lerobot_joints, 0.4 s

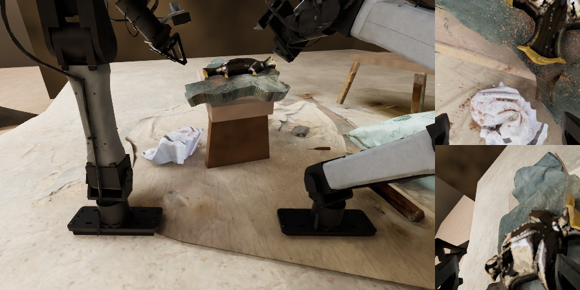R joints 23 43 59 -29 -1 47, 257 -119 384, 89 41 -21, 14 -68 -72, 75. L joints -3 93 112 -87 34 53, 323 125 326, 27 -57 -77, -89 -46 2, 84. Camera -406 -11 425, 89 3 -46, 3 -100 -1
{"right_j1.pos": 23.4, "right_j2.pos": 43.1, "right_j3.pos": 59.4, "right_j4.pos": -28.6, "right_j5.pos": -1.3, "right_j6.pos": 47.1, "right_grip.pos": 77, "left_j1.pos": -2.7, "left_j2.pos": 93.4, "left_j3.pos": 111.6, "left_j4.pos": -86.8, "left_j5.pos": 34.1, "left_j6.pos": 53.0, "left_grip.pos": 85}

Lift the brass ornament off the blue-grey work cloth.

{"right_j1.pos": 26.5, "right_j2.pos": 40.0, "right_j3.pos": 56.3, "right_j4.pos": -18.9, "right_j5.pos": 0.2, "right_j6.pos": 54.9, "right_grip.pos": 76, "left_j1.pos": -6.5, "left_j2.pos": 98.0, "left_j3.pos": 115.6, "left_j4.pos": -89.3, "left_j5.pos": 46.0, "left_j6.pos": 67.2, "left_grip.pos": 84}
